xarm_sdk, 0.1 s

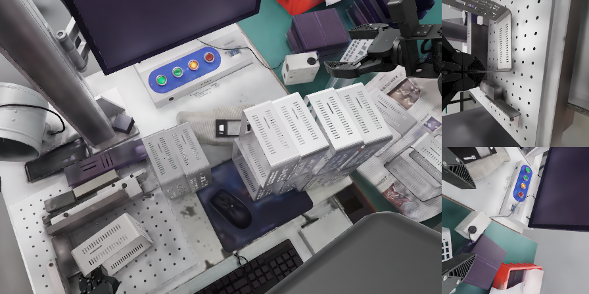R 477 -436 175, 74 30 -60, 39 -92 2, 108. L 311 275 73, 69 11 -72, -15 99 1, 3. Camera 157 50 811, 33 -19 -93, -49 -87 0
right.set_servo_cartesian([476.6, -436.1, 174.7, 177.8, -52.9, 24.6])
right.set_gripper_position(850)
left.set_servo_cartesian([311.3, 275.2, 72.8, 179.2, 44.2, -171.9])
left.set_gripper_position(24)

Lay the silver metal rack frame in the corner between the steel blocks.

left.set_servo_cartesian([313.1, 273.6, 85.6, 179.6, 44.7, -171.6])
left.set_gripper_position(0)
